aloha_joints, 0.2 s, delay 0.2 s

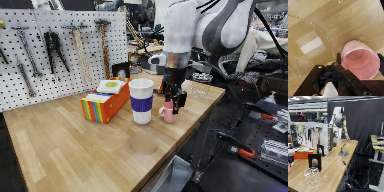R joints -20 21 33 -149 -44 164 -13, 387 150 54, 1 0 -100, -91 42 -1, 63. Camera 111 532 346, 67 -58 -46, -67 -75 -2
[-0.352, 0.372, 0.575, -2.604, -0.765, 2.859, -0.231, 0.72]

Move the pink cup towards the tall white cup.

[-0.377, 0.356, 0.603, -2.613, -0.738, 2.852, -0.255, 0.96]
